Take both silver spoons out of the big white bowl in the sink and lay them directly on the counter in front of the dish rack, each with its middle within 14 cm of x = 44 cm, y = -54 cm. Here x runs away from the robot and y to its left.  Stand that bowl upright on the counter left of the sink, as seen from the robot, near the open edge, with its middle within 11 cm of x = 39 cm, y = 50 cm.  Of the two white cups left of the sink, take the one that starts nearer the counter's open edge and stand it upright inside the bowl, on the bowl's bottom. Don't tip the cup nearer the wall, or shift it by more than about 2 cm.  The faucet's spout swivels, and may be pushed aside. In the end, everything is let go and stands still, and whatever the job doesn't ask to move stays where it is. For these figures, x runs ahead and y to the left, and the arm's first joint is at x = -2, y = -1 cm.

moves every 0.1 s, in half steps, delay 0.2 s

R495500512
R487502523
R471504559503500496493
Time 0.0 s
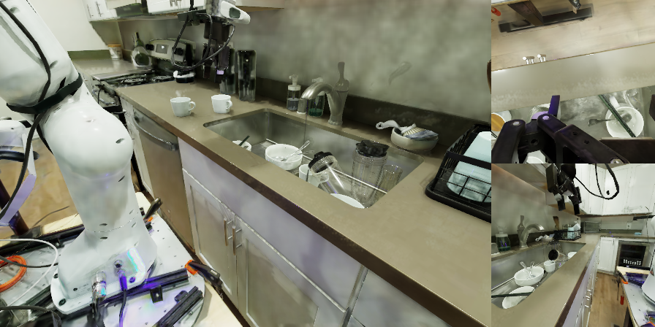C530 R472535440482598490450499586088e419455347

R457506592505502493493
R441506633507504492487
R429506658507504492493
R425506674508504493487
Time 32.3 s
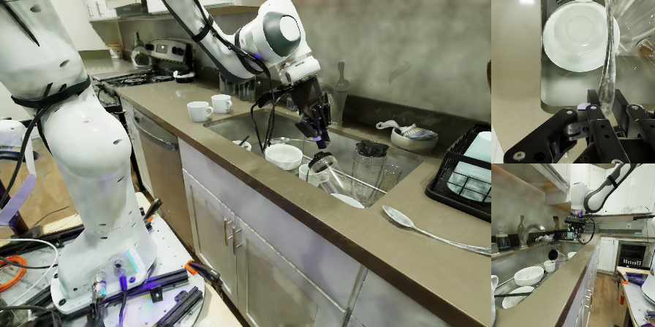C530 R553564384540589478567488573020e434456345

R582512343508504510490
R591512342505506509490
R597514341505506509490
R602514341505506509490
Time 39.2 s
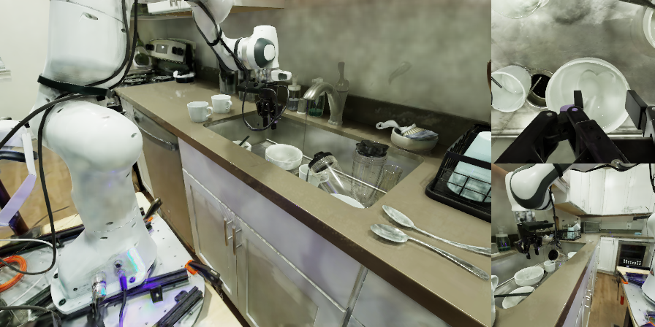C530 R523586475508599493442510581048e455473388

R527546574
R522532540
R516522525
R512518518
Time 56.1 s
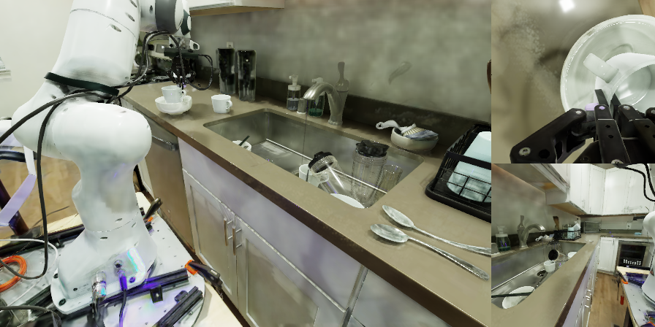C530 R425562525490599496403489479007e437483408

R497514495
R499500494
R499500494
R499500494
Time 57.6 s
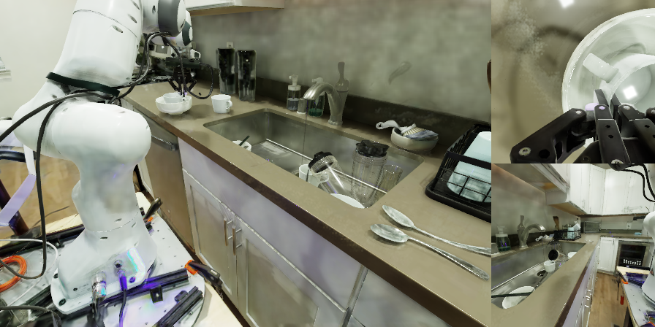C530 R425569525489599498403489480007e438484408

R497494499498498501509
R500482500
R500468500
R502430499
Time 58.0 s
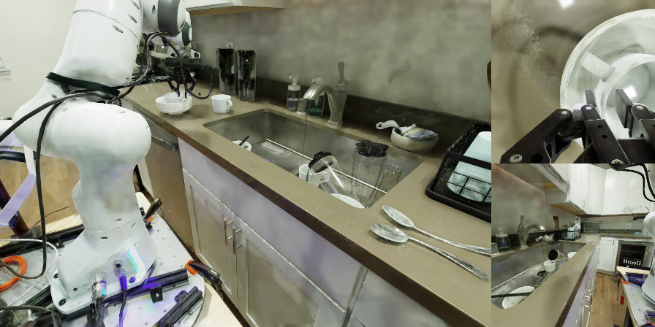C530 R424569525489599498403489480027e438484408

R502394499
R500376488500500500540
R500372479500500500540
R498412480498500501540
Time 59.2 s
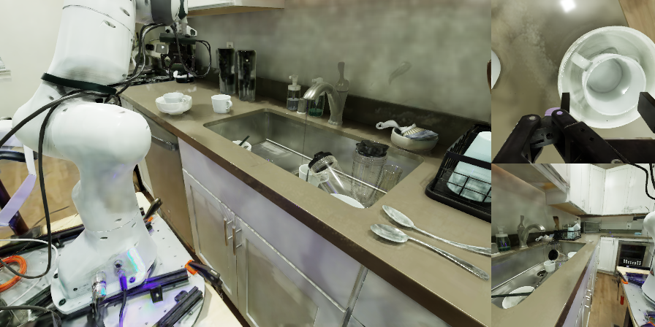C530 R425547521491600498403490480070e436479403

R501500506
hold
hold
hold
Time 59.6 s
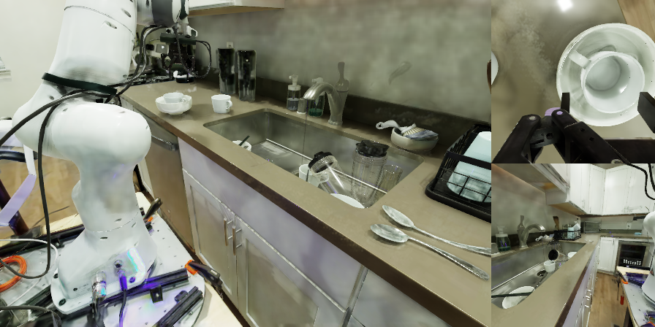C530 R425547522489599498403489480070e437479404

hold
hold
hold
hold
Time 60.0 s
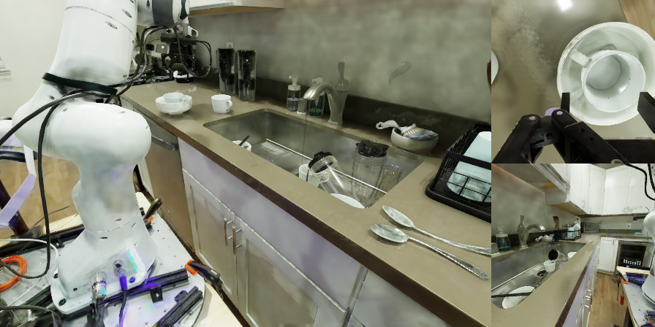C530 R425547523489599498403489480070e437480404

hold
hold
hold
hold
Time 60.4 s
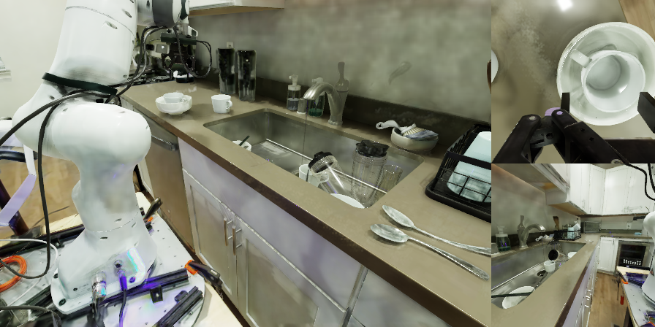C530 R425547523489599498403489480070e437480404

hold
hold
hold
hold
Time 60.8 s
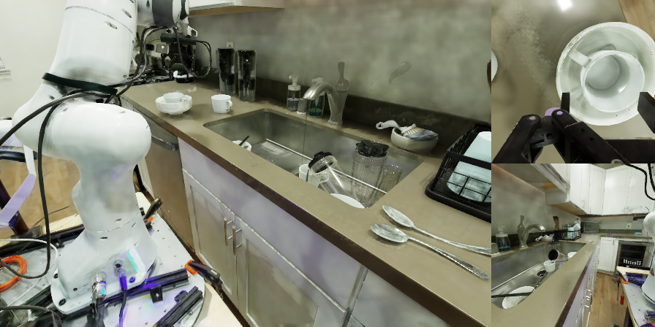C530 R424547523489599498403489479070e437480404

done
